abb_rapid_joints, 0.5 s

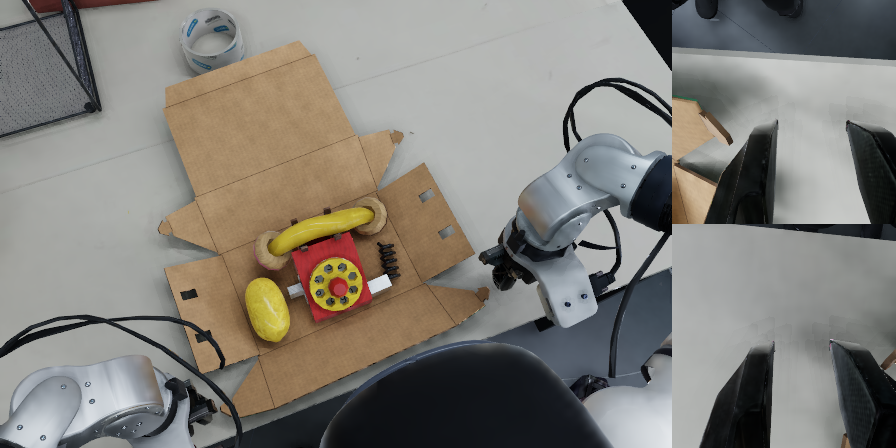R joints -82 -85 88 -5 -28 -63 47, 184 -216 36, -14 3 -99, -5 100 4, 24. L joints -89 90 -97 -20 18 -47 -54, 162 189 38, -13 -6 -99, -5 100 -6, 31. Camera 94 45 674, 34 -13 -93, -36 -93 0
T_ROB_R: MoveAbsJ [-82.4,-85.0,88.1,-4.7,-28.0,-62.6,46.8], vmax, fine, tool0;
T_ROB_R: g_MoveTo 24.3;
T_ROB_L: MoveAbsJ [-89.2,90.1,-96.7,-19.7,18.5,-47.4,-54.1], vmax, fine, tool0;
T_ROB_L: g_MoveTo 30.6;

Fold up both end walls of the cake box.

T_ROB_R: MoveAbsJ [-82.7,-83.2,88.9,-8.8,-23.7,-56.8,51.6], vmax, fine, tool0;
T_ROB_R: g_MoveTo 0.0;
T_ROB_L: MoveAbsJ [-89.3,87.0,-96.6,-22.7,16.6,-42.0,-56.5], vmax, fine, tool0;
T_ROB_L: g_MoveTo 0.0;
